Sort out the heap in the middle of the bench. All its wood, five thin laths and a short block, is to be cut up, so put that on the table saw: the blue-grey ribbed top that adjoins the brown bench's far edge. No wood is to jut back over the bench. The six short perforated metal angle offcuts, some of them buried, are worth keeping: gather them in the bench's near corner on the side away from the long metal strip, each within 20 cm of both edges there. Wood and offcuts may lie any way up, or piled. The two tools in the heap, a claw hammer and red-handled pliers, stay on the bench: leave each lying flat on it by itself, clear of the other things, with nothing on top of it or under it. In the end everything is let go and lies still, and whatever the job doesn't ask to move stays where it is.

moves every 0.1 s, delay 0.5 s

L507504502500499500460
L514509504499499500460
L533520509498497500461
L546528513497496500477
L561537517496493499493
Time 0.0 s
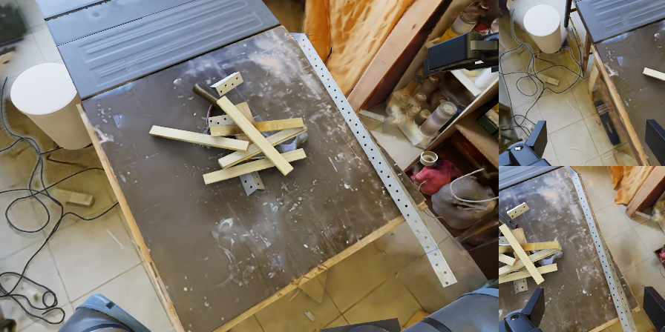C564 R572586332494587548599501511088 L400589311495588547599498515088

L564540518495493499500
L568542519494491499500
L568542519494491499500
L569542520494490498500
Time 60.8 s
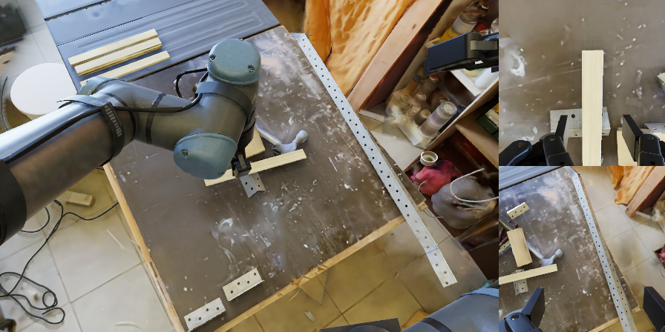C564 R572586332494587548599501511088 L500672336500600500467500595052

L499537500
L499538499
L500532499
L500521499
L500516499
L500508499
L500505499
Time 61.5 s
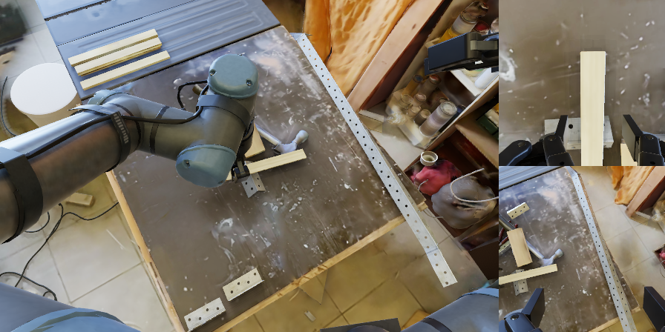C564 R572586332494587548599501511088 L500683337500600500467500595052

L500502499500500500460
L500501499500500500460
L500501499500500500460
L500501500500500500466
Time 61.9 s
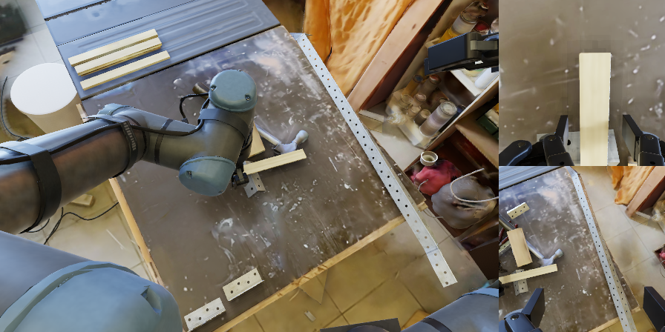C564 R572586332494587548599501511088 L500689337500600500467500595052

L500501500500500500474
L500501500500500500474
L500496499500500500474
L500492499
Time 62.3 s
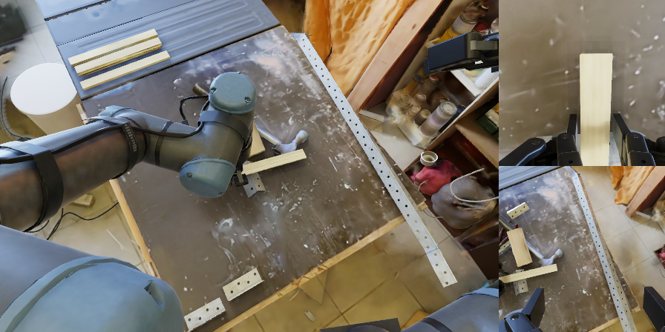C564 R572586332494587548599501511088 L500690337500600500467500595031

L500481499
L500472501
L500464502
L500463502
L500470502
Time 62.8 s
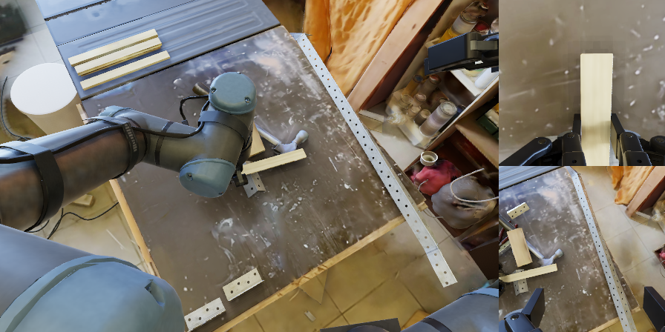C564 R572586332494587548599501511088 L500689336500600500467500595027

L501479502
L500490502
L500494502
L500497501
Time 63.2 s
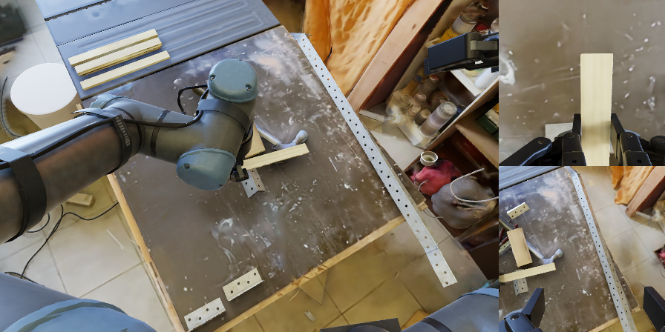C564 R572586332494587548599501511088 L500679336500600499467500595027

L500497502
L500498502
L500498501
hold
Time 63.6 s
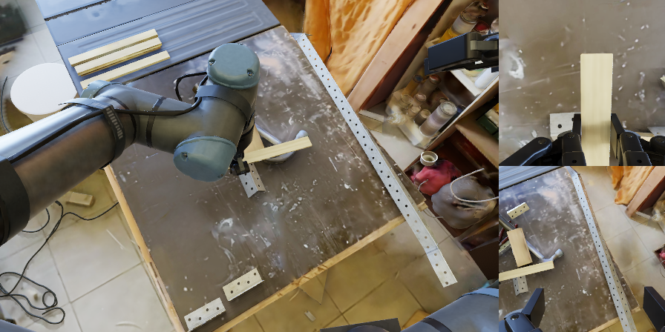C564 R572586332494587548599501511088 L500674336500600500467500595027

hold
hold
hold
L495501505
L489501509
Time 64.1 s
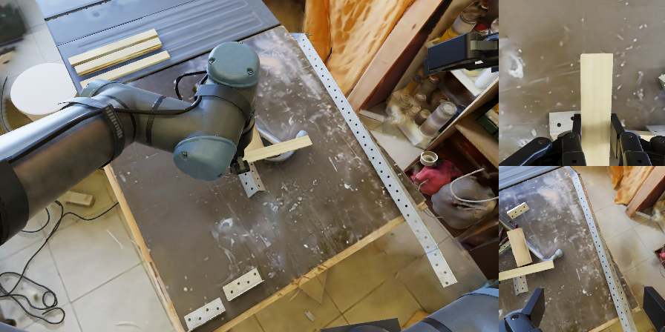C564 R572586332494587548599501511088 L500674336500600500468500595027

L474501522500499500490
L463500531
L450500543500497500490
L445500547500497500490
L440501550499496500490
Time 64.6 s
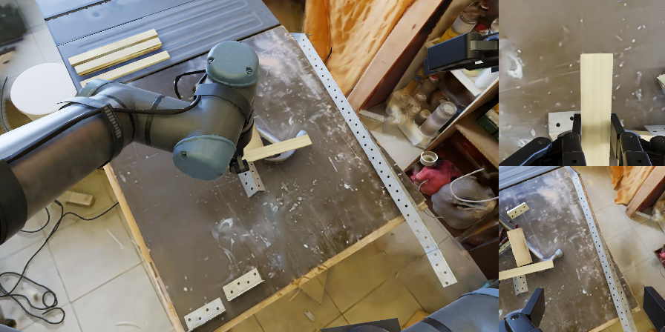C564 R572586332494587548599501511088 L498673338500600500467500595027

L440501550499496500490
L440501550500496500490
L441501550500496500490
L441501550500496500490
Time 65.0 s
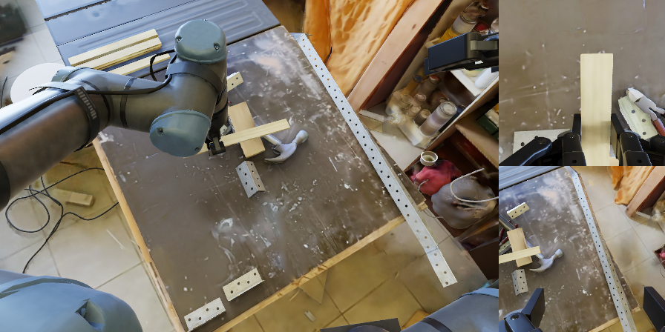C564 R572586332494587548599501511088 L482673351500600500465500594027

L440501551500496500490
L440502550500496500490
L440502550500496500490
L441501550499496500490
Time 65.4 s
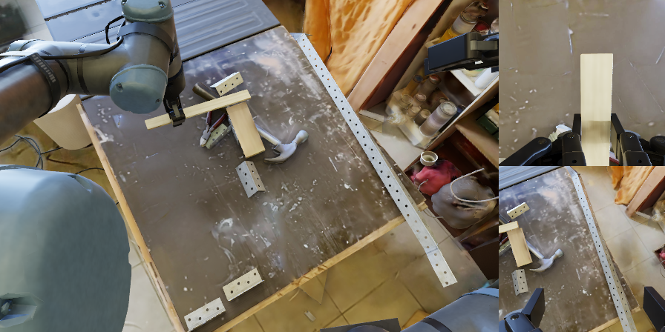C564 R572586332494587548599501511088 L461673369500600500460500592027

L440501551500496500490
L445508547500496500490
L448515543500497500490
L464526530
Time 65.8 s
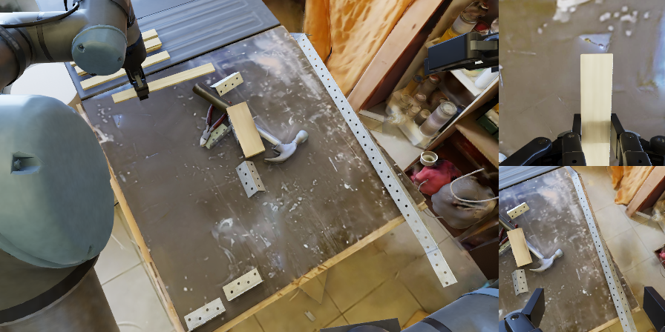C564 R572586332494587548599501511088 L439673387500600500456500590027

L476532519499499500490
L491532507
L496526504
L500519501
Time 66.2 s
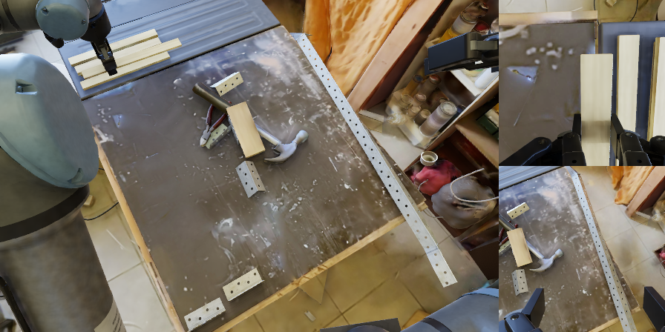C564 R572586332494587548599501511088 L419675404500600500451500587027

L501517500
L500511500500500500514
L500507500500500500511
L501503499500500500511
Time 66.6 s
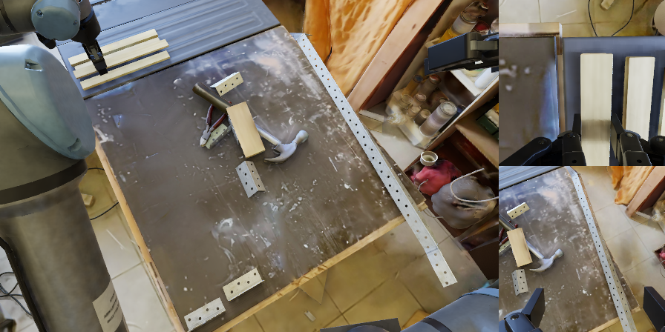C564 R572586332494587548599501511088 L413685410500600500451500587027

L501502499500500500506
L501502499
hold
hold
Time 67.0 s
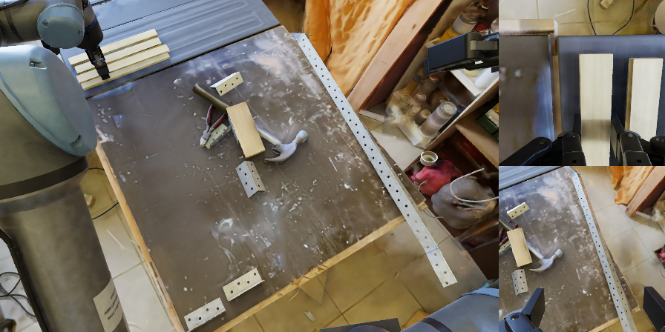C564 R572586332494587548599501511088 L413689410500600500451500587030

hold
L500493500500502500500
L500485500500504500500
L502462499499511502500
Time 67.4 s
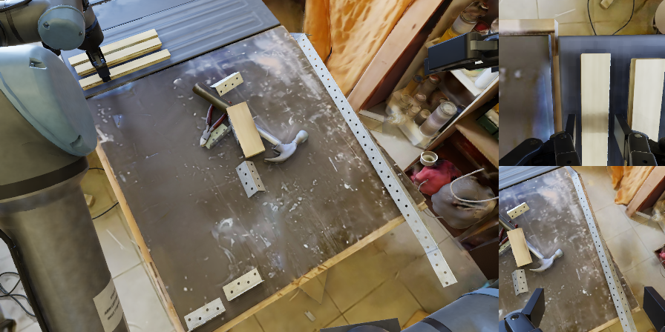C564 R572586332494587548599501511088 L413689409500600500451500587038

L504443500499517503500
L522442492499524504500
L539453485499527504500
L561475476500531505539
L568488473500534506539
L574499470501537506538
L574498470501539506525
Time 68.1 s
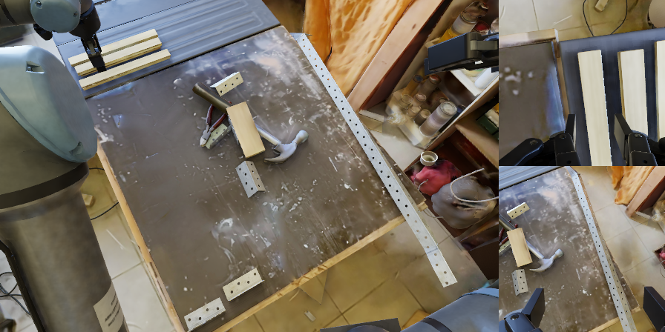C564 R572586332494587548599501511088 L415674409497600499468500595038

L574498471502540506512
L574498471502540506500
L574499471503539506500
L574499471503537505500
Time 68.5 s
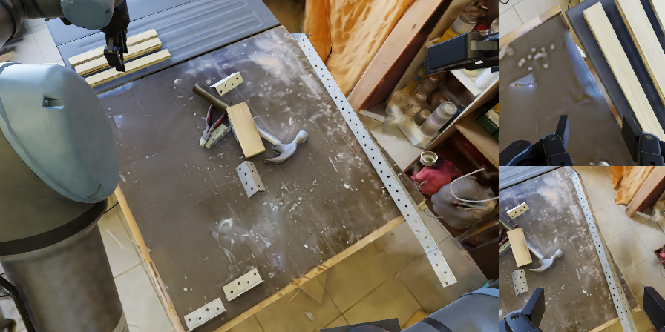C564 R572586332494587548599501511088 L435668401491600500503500600058

L574499471504535504500
L575499471504533503500
L570499473504529503500
L565499475504524502500
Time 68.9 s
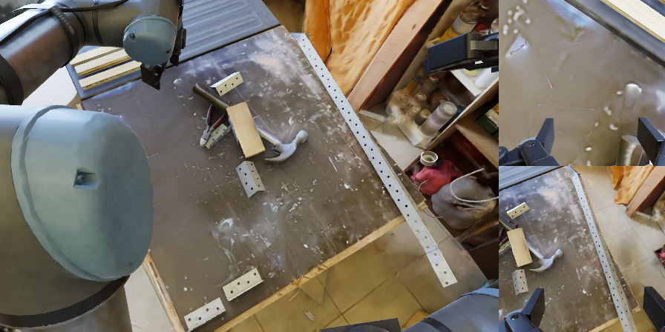C564 R572586332494587548599501511088 L465668388485598509555500583077

L546499482503516501500
L532499487502510500500
L513499495501504500500
L506499497
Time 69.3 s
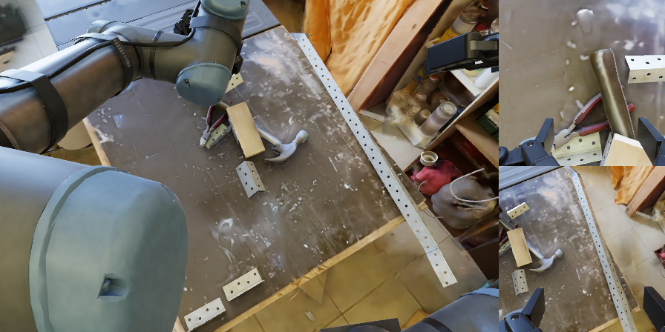C564 R572586332494587548599501511088 L488668379487597519582500557077

hold
hold
L500498500
L500498500
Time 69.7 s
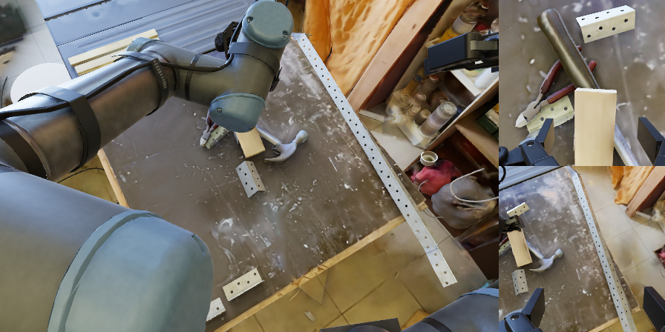C564 R572586332494587548599501511088 L505669373490596525592500540077

hold
hold
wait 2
L499505502
L499511504
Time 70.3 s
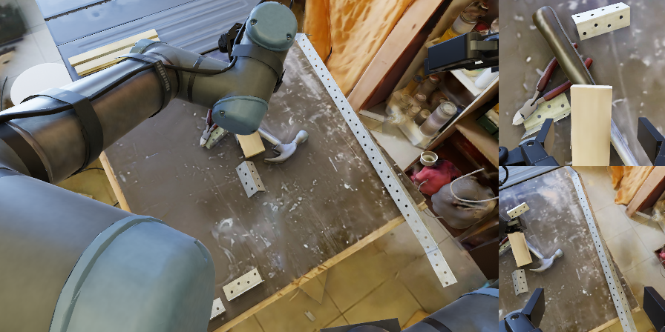C564 R572586332494587548599501511088 L505668373490596525592500540077

L497526507
L496537509
L495538509
L496531507
L497522504
L498517503
L499510502
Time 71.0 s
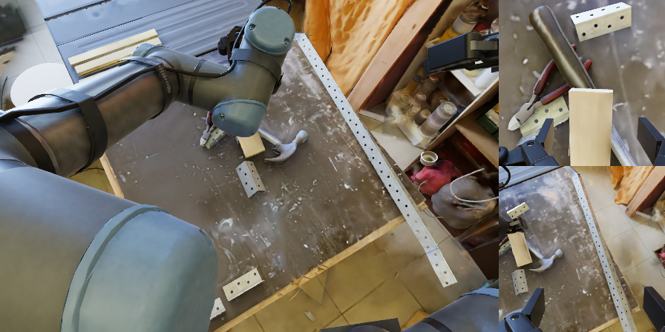C564 R572586332494587548599501511088 L504675375490596525592499540077

L499505501
L500502500499500500460
L500502500499500500460
L500502500500500500460
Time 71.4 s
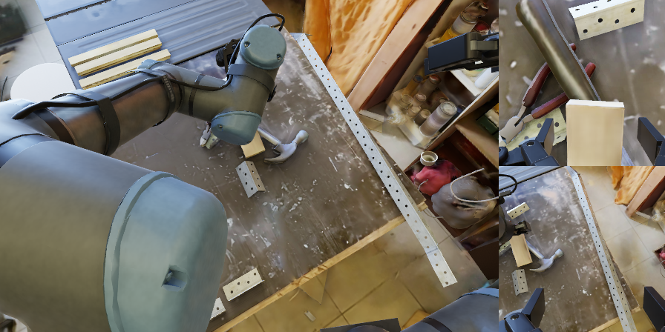C564 R572586332494587548599501511088 L503683377490596525592499540077

L500502501500500500460
L500502500500500500460
L500502500499500500460
L500497499499500500460
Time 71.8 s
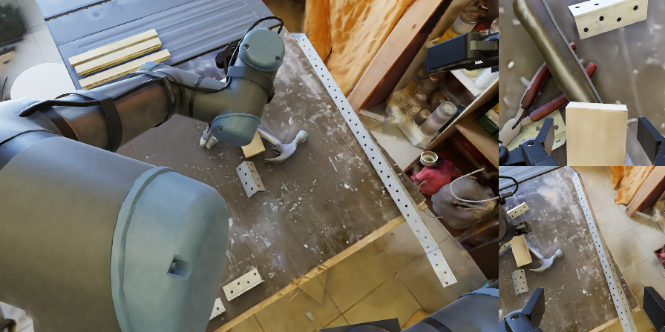C564 R572586332494587548599501511088 L503684377490596525592500540060

L500493499
L500481500
L500469502
L500461502
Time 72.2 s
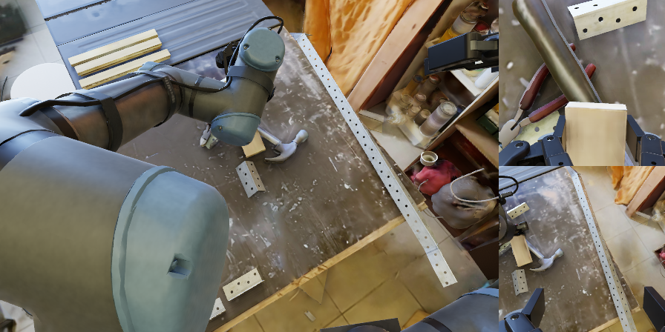C564 R572586332494587548599501511088 L503684377490596525592499540054

L500459501
L501467501
L501476501
L500489500
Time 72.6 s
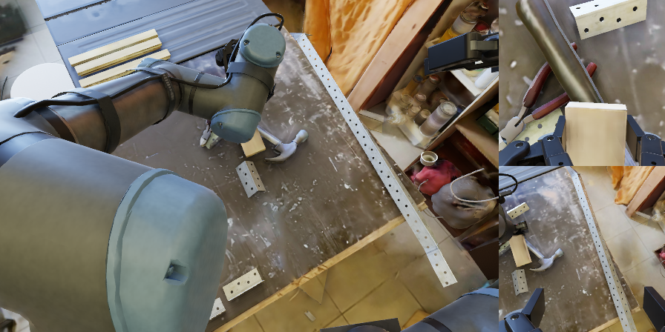C564 R572586332494587548599501511088 L503681377489597524592500540054

L500494500
L500497500
L501498500
L500498500
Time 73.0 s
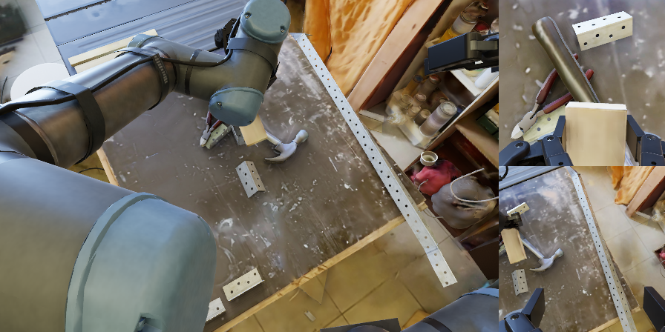C564 R572586332494587548599501511088 L503669377489597524592500540054

hold
hold
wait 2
L496500506500498500490
L492500512500495500490
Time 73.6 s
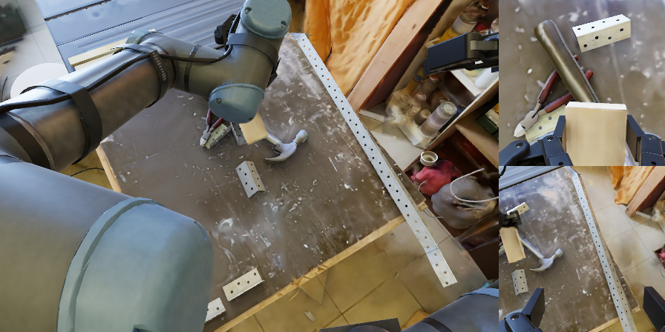C564 R572586332494587548599501511088 L503667377490596524592500540054

L481500528499486499490
L473502539497479498490
L462502554496468496490
L459502559495462495490
L456503563496455494490
L456503563496452493490
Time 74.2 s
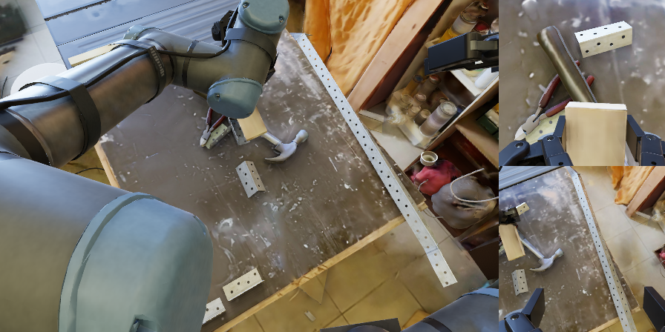C564 R572586332494587548599501511088 L501667381489597524589500545054

L456504563497450492490
L456503563498450492490
L458508561500452492490
L458513560501454493490
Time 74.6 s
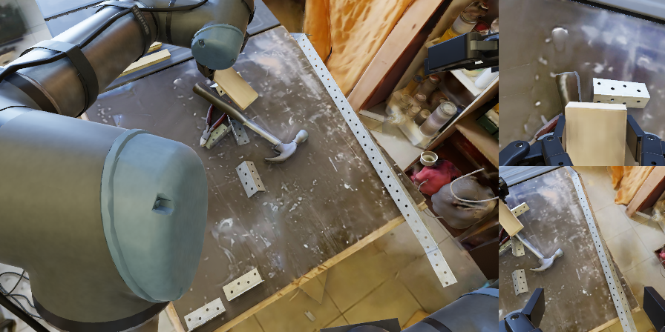C564 R572586332494587548599501511088 L486666401486598513561499579054

L467528548501462494490
L475538536501468495490
L486547519501476496490
L490546514502479497490
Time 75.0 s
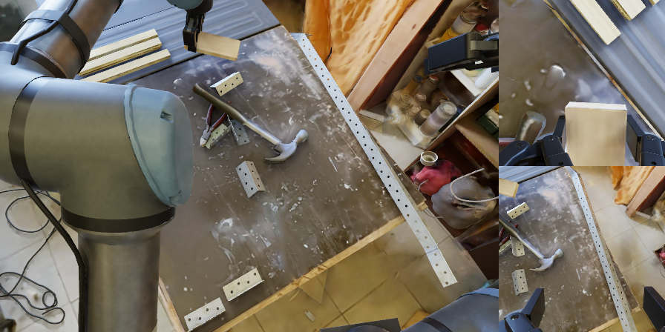C564 R572586332494587548599501511088 L471667424491600503503497600054

L497539505501488499490
L498534502500494499490
L500524500
L500520500
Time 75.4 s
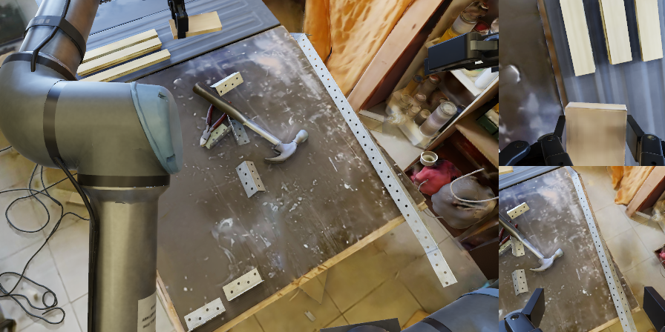C564 R572586332494587548599501511088 L461676438496600502464497593054

L500512500499500500514
L500508499499500500511
L500504499500500500511
L500503499500500500507
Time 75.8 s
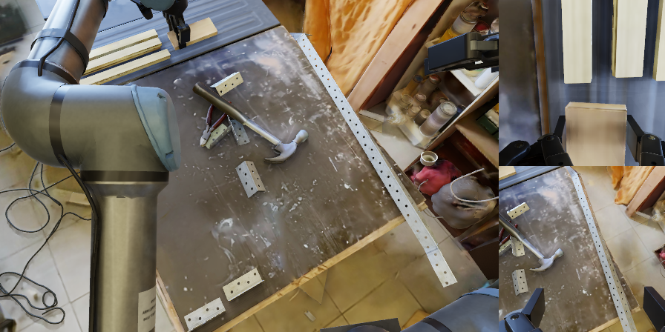C564 R572586332494587548599501511088 L460689440498600503451496587054

hold
hold
L500503500
L500503500
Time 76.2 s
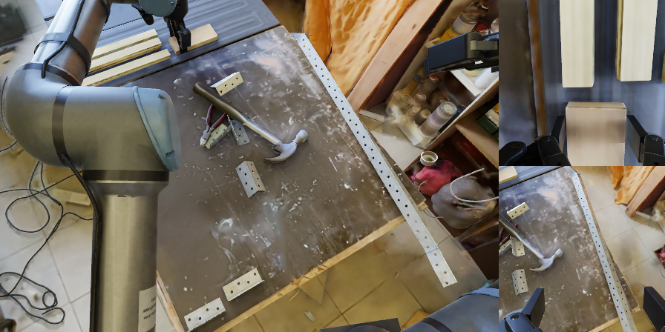C564 R572586332494587548599501511088 L460691440498600503451497587062

L500502500
hold
hold
hold
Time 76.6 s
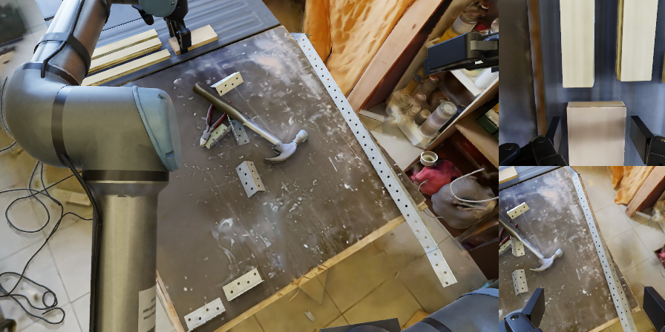C564 R572586332494587548599501511088 L460691440498600503451497587065

L500492500500501500500
L500485500500503501500
L501465498500509501500
L503448496500513501500
L516448480499518501500
L527460466499520501500
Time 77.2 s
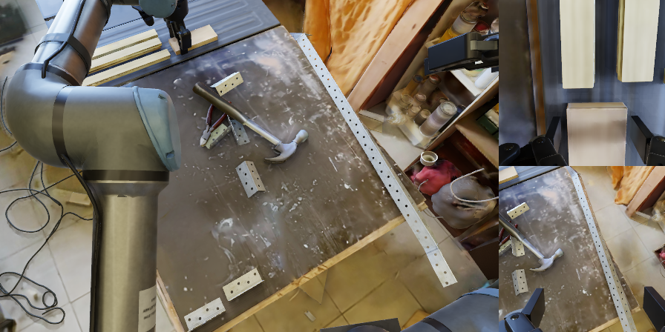C564 R572586332494587548599501511088 L460692440498600503451497587065

L540480449499525502479
L545490443500528502479
L548498438499531502479
L547497438499531502500
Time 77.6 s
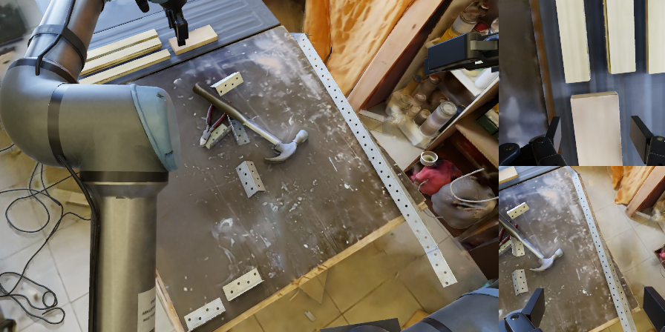C564 R572586332494587548599501511088 L460680439498600502461497592065

L547498439499531502500
L547499439500530502500
L547499439501529502500
L547499438501527502500
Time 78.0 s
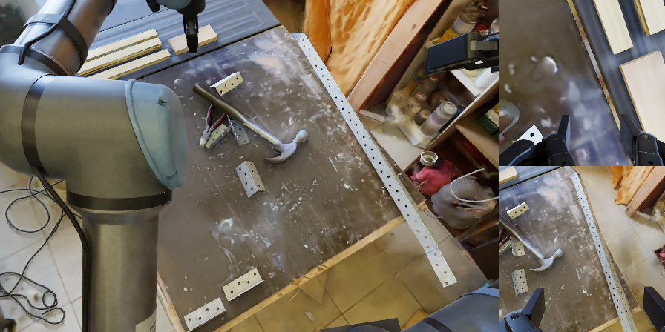C564 R572586332494587548599501511088 L476674418496600501496498600044

L544498443501523502500
L541498448500519502500
L529498463500512501500
L520499474500508501500
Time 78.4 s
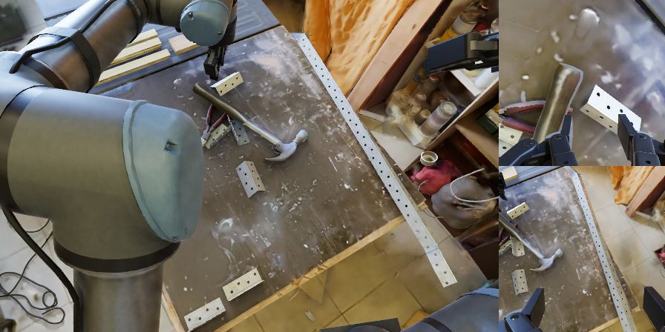C564 R572586332494587548599501511088 L491674399495600502529500596044

L508499489501503500500
L504499495
L500498499
L500498500
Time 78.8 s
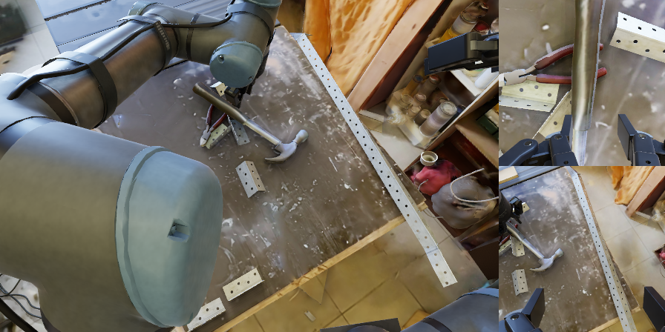C564 R572586332494587548599501511088 L508674377493600504556501583044

L500498500
hold
hold
L500505500
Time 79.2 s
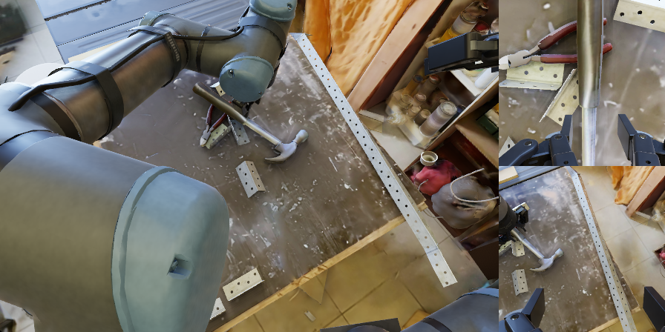C564 R572586332494587548599501511088 L510674375493600505558500581044

L499511500
L498526501499501499500
L497537501
L497538501
L498531501
L498522501
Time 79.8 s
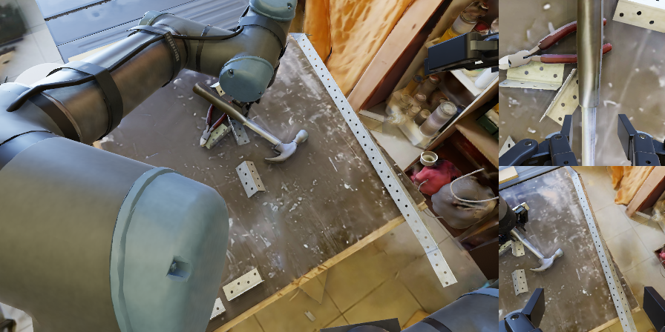C564 R572586332494587548599501511088 L510674375493600505558500581044

L499517500
L499510500
L499506499
L500503500500500500460
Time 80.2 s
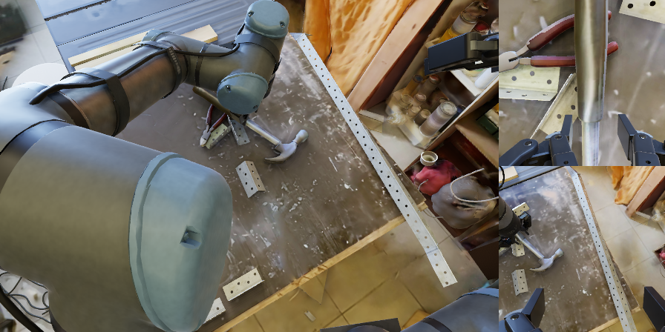C564 R572586332494587548599501511088 L509686375494600505559500581044

L500503500500500500460
L500502500500500500460
L500502500500500500473
L500502500500500500473
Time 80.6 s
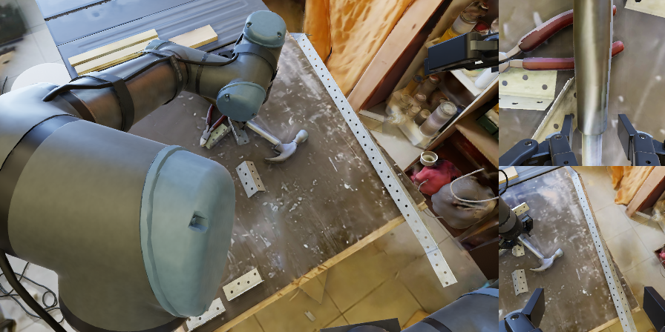C564 R572586332494587548599501511088 L509690375494600505559500581044

L500502500500500500473
L500498499
L500493499
L500482499
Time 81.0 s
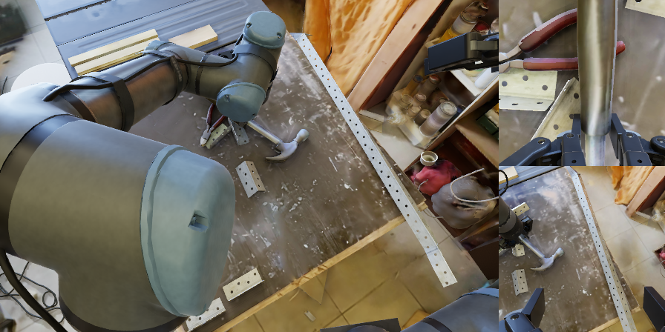C564 R572586332494587548599501511088 L509690375494600505559500581028

L500472501
L501464502
L501464502
L500471502
L500478502
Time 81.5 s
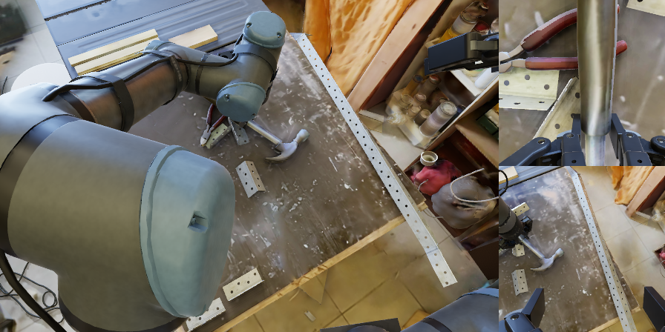C564 R572586332494587548599501511088 L508689375494600504559500581028

L500488501
L501493502
L501497502
L501497502
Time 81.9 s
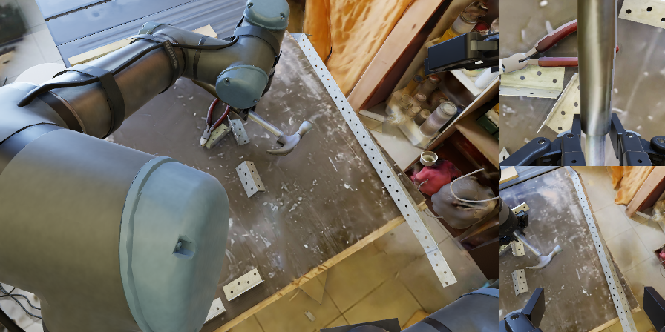C564 R572586332494587548599501511088 L508677375494600504559500581028

L500497501
L500498501
L500498501
hold
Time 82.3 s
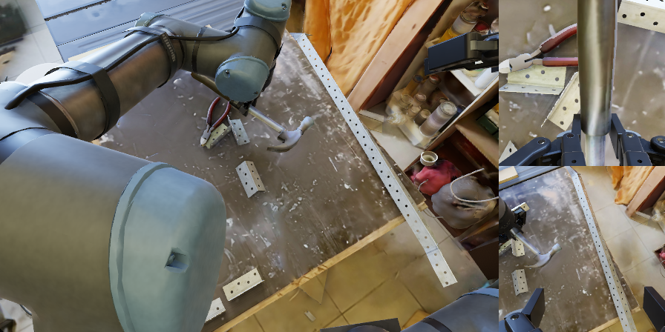C564 R572586332494587548599501511088 L508675375494600504559500581028

hold
L504499502500501500490
L507499503500503500490
L517500507499508500490
L524503508498513499490
L535503513498522498490
L540504514497529498490
L542509516497532498490
L539516514496531499490
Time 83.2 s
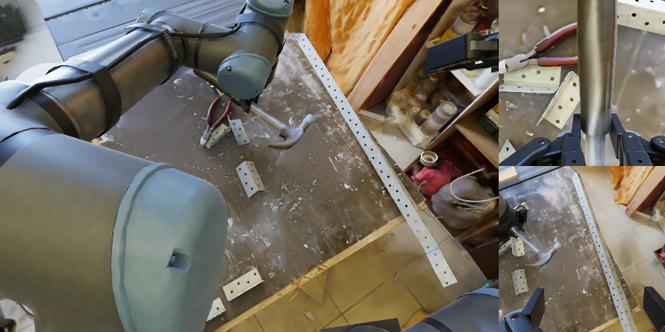C564 R572586332494587548599501511088 L510674376494600505562500579028

L529524510497526499490
L522529507497523499490
L512529503498515500490
L509526503498511500490
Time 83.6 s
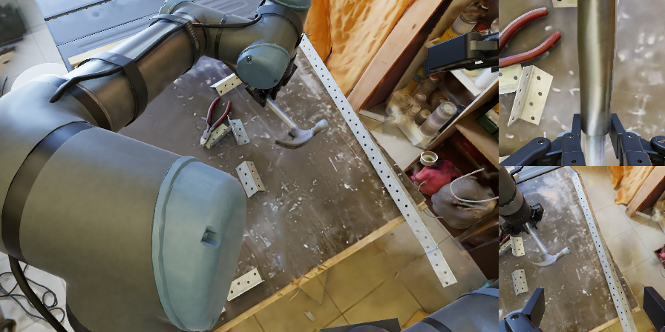C564 R572586332494587548599501511088 L524674382498600504583500555028

L504522500499505500490
L502521500
L500518499
L499516499
